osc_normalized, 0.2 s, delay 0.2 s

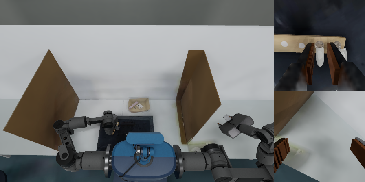R 218 -486 377, 58 -1 -81, 50 -79 37, 68. L 286 227 31, -1 1 -100, -94 35 1, 14. Camera -152 32 1233, 56 0 -83, 1 -100 0

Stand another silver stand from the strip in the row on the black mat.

[0.000, 0.000, 0.000, 0.000, 0.000, 0.000, -1.00, 0.007, -0.001, 0.052, 0.000, 0.000, 0.000, 1.00]
